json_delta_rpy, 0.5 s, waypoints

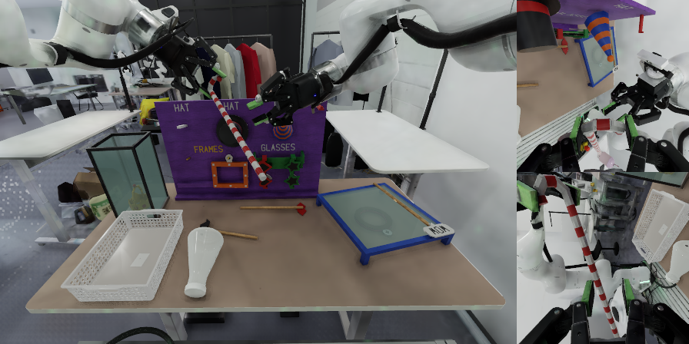R 493 2 412, -26 92 -30, 27 -23 -94, 36. L 565 102 470, -4 -76 -65, 0 -65 76, 53. Camera -74 -17 558, 88 2 -48, 1 -100 -4

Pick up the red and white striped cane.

{"right": {"position": {"x": -3.2, "y": -3.7, "z": -1.4}, "rotation": {"roll": 1.9, "pitch": 1.2, "yaw": 3.6}}, "left": {"position": {"x": 19.8, "y": -5.5, "z": -25.4}, "rotation": {"roll": -5.9, "pitch": 4.4, "yaw": -2.2}, "grip": 0.16}}
